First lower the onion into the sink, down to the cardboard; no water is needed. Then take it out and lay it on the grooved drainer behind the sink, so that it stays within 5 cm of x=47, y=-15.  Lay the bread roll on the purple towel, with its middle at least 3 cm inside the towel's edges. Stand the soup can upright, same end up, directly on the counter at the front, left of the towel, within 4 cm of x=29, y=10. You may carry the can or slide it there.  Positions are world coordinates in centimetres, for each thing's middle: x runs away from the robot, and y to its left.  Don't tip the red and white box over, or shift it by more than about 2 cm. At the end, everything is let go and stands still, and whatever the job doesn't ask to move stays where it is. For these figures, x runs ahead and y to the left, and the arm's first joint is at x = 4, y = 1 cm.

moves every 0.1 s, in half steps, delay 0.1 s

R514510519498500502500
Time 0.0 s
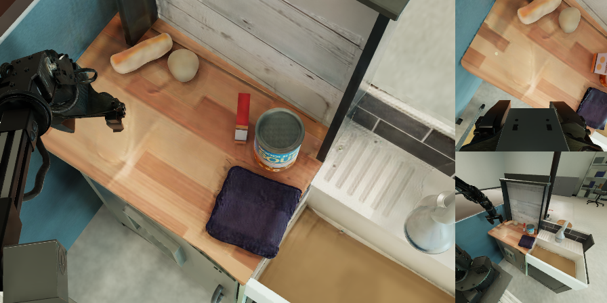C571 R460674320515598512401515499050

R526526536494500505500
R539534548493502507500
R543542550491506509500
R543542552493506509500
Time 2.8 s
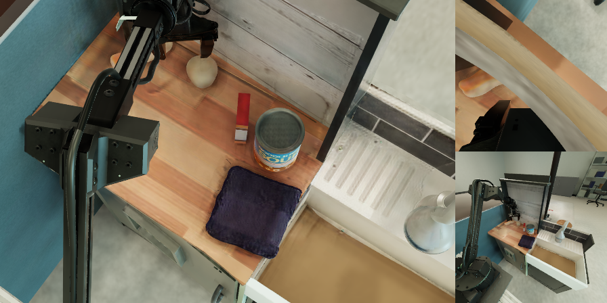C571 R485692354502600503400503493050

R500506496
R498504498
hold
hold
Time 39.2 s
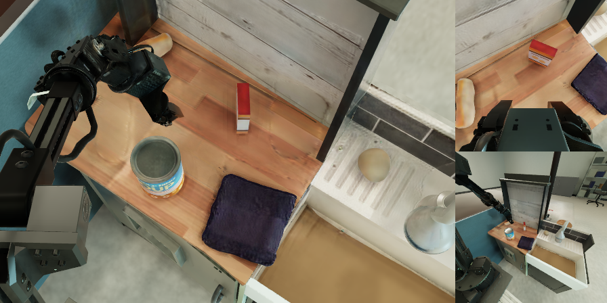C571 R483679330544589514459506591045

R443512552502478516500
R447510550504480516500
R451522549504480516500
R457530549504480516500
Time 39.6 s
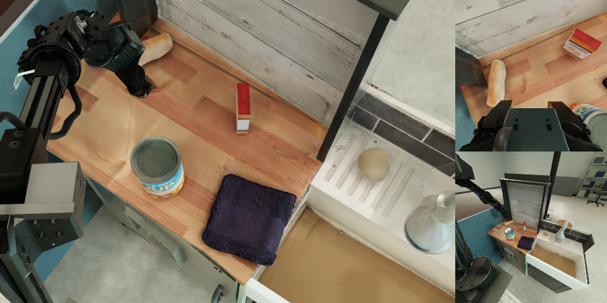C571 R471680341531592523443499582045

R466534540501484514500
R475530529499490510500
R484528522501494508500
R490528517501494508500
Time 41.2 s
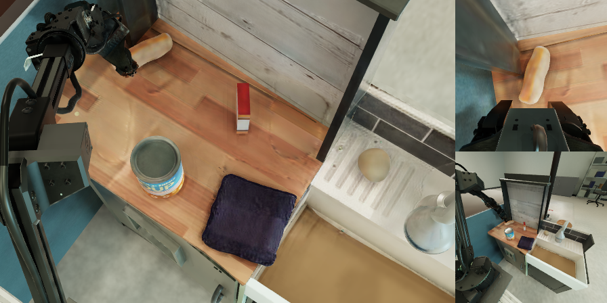C571 R462692353513594530428488568045

hold
hold
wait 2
R502516504
R505530508
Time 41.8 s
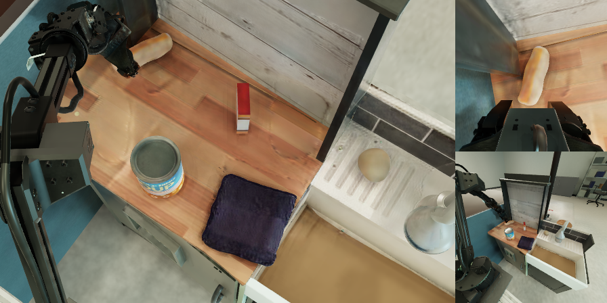C571 R462693353513594530428488569045

R505524506
R504524504
R503520508
R503520506
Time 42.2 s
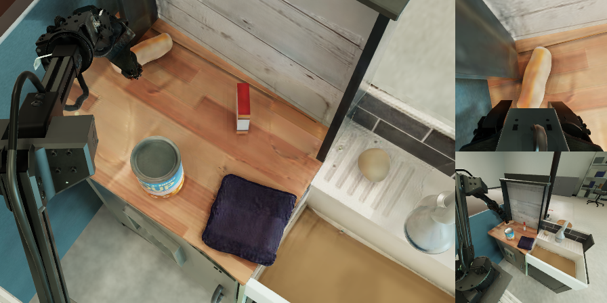C571 R463697354513594530429488569045

R504516504
R502514504
R502514504
R502514504
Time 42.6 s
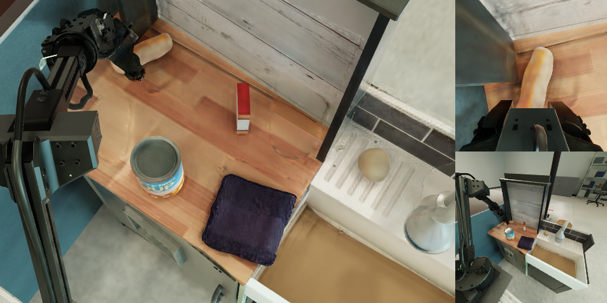C571 R463700355513595530429488569045

R502516504
R502514504
R502508502500500500495
R500502502500500500495
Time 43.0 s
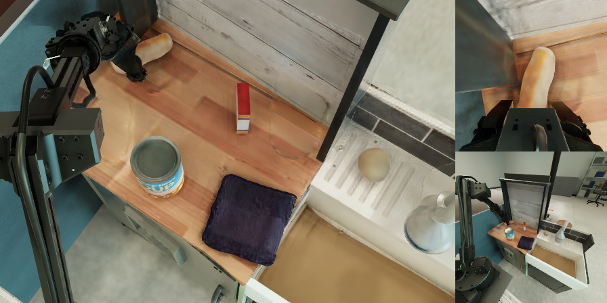C571 R464703356512595530429488569044

R502500500500500500495
R500500500500498500495
R500500500500498500495
R500500498500500500495
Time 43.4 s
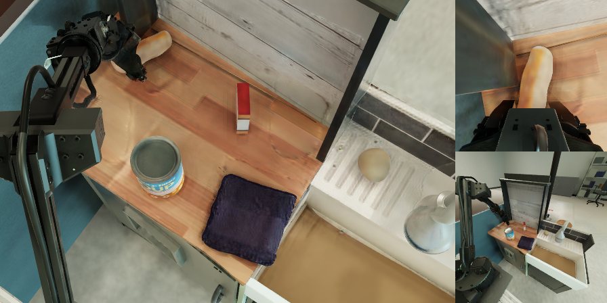C571 R464703356512595530428487569039

R500500500500500500495
R500500498500500500495
R500500498500500500495
R500500500500500500495
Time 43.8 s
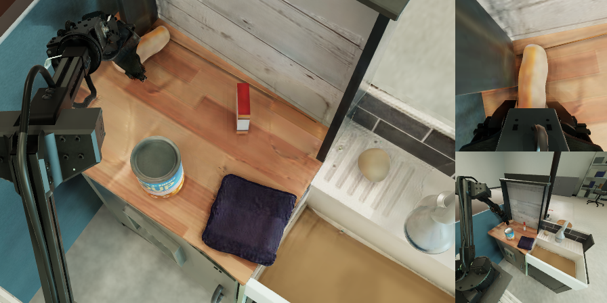C571 R464703356512594530428487569035

R500500500500500500495
R500500500500500500508
hold
hold
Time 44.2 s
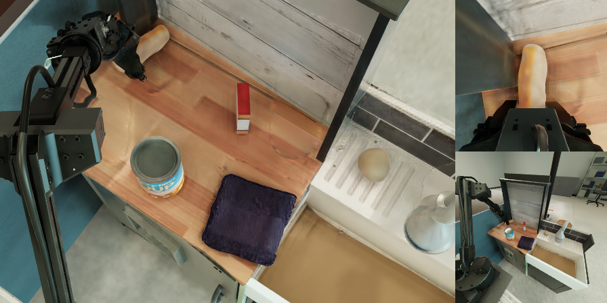C571 R464703356512594530428487569033

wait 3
R495470490
R492442483
R491408471
R488384465
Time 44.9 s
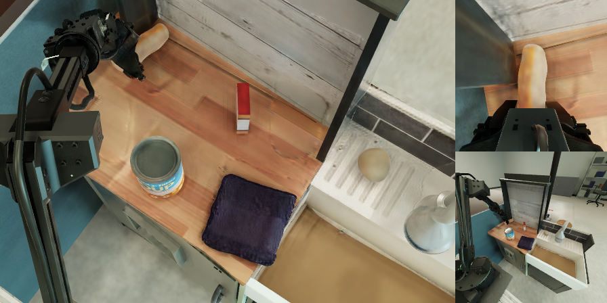C571 R464698355512594531429487569033

R501386446
R513400430
R525436425
R531462431
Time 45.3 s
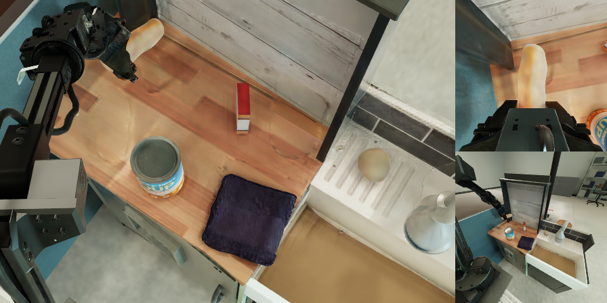C571 R464681345512594531429486569033

R542478433
R530486457
R530488461
R535494446
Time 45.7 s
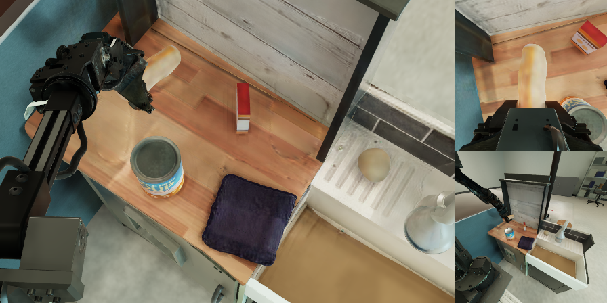C571 R471676332512595529428488569033

R544494435
R532492459
R532492459
R537494448
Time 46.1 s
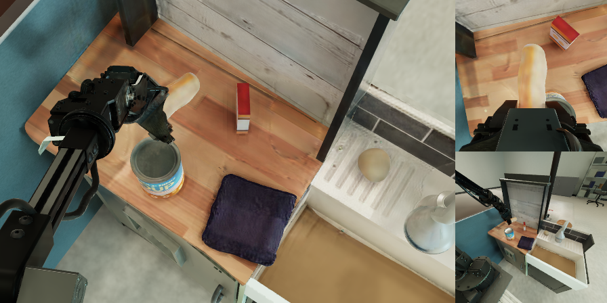C571 R477676322512595529428488569033

R544494437
R532494457
R532494457
R537494448
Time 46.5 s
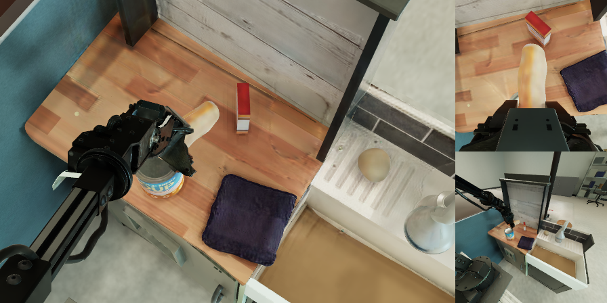C571 R484676312512595529428488568033

R546496437
R534496456
R534496456502506498500
R539498448
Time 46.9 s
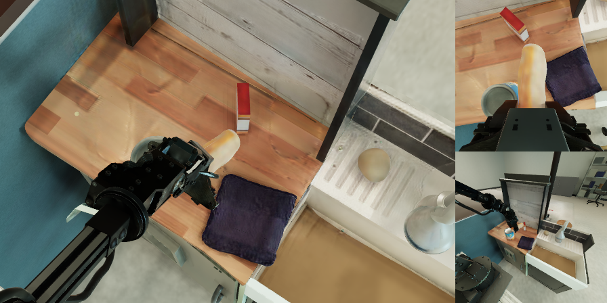C571 R491676302511595529428488568033

R546500437
R534500454502506500500
R529524469500506500500
R530548477
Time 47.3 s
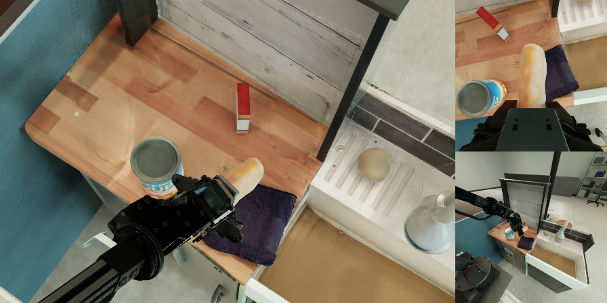C571 R498677294513594531427488568033

R531558473
R520566484496506504500
R510560501498506504500
R501556508496500504500
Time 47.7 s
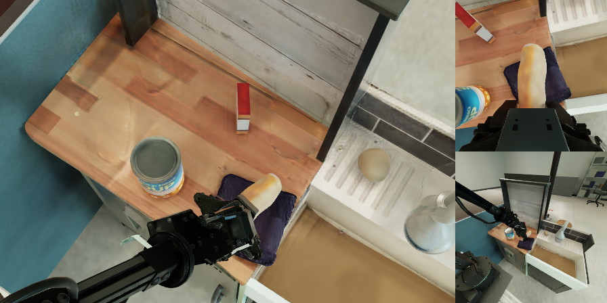C571 R504687292514593533428487568033

R498542504494498505500
R496532502
R496528502
R496526502
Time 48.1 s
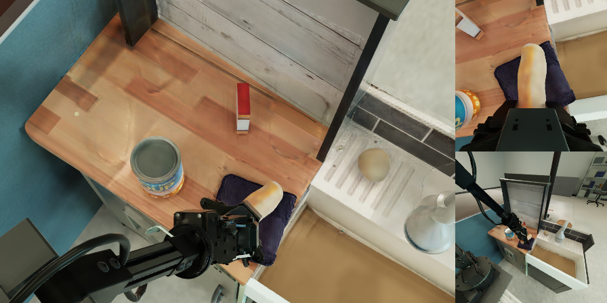C571 R504695292513594531429487570033

R494516501
R494512501
R496514502
R494518503
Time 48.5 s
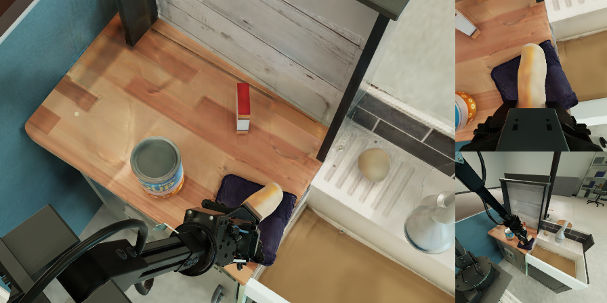C571 R505697292513594531429487570033

R494516503
R494514501
R494508501500498500516
R494502501500498500516
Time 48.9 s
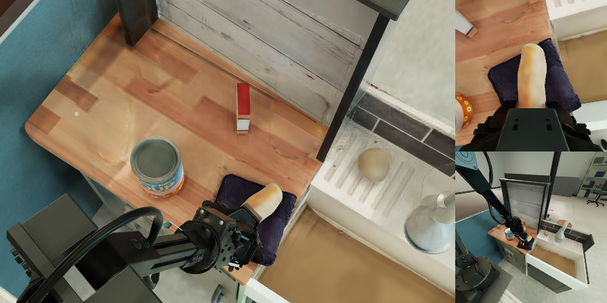C571 R505700293513594532429486569036

R496500500500498500510
R496500502
R494502501
hold
